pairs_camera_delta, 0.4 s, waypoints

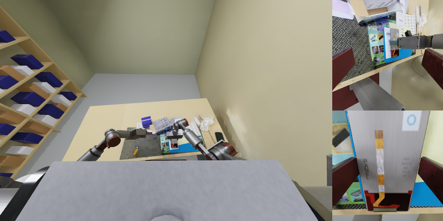R 81 306 982, 0 60 80, 100 -5 4, 72. L -161 212 804, 64 22 74, 75 -40 -53, 83. Base. Camera 1015, 0 -60 -80

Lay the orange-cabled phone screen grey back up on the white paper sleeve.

R: position x=+2 y=+12 z=+13 rotation rx=+0.0 ry=-0.4 rz=-0.6 grip=-7 | L: position x=-1 y=+0 z=+0 rotation rx=+0.1 ry=+0.0 rz=-0.1 grip=+1 | base forward=+0 left=+0 turn_left=+0.0
